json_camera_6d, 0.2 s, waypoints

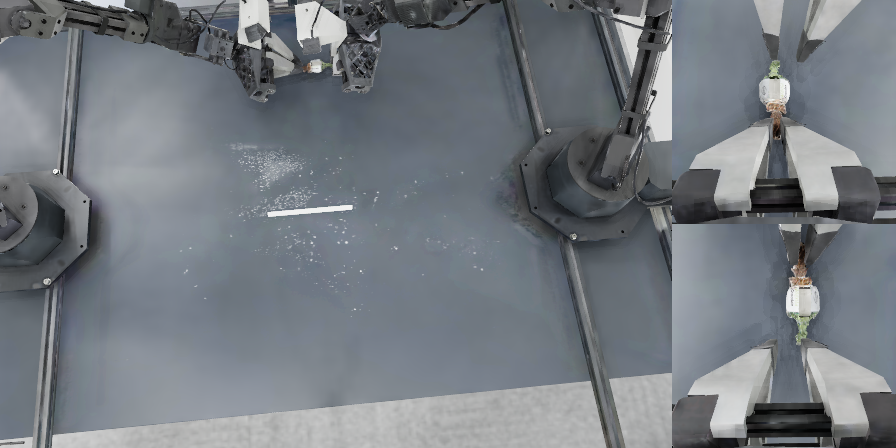R 4 -289 914, -39 15 91, -11 -99 11, 18. L -75 -288 924, 83 7 55, 10 96 -27, 5. Camera 828, -1 -29 -96
{"right": {"position": [0.004, -0.289, 0.914], "rotation": [-0.916, 0.058, -0.398, -0.112, -0.987, 0.113], "gripper": 0.018}, "left": {"position": [-0.075, -0.288, 0.924], "rotation": [0.545, -0.279, -0.790, 0.098, 0.958, -0.271], "gripper": 0.005}}

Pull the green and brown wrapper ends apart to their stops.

{"right": {"position": [-0.004, -0.295, 0.911], "rotation": [-0.920, -0.017, -0.392, -0.094, -0.960, 0.263], "gripper": 0.011}, "left": {"position": [-0.075, -0.284, 0.934], "rotation": [0.552, -0.286, -0.783, 0.096, 0.955, -0.281], "gripper": 0.000}}
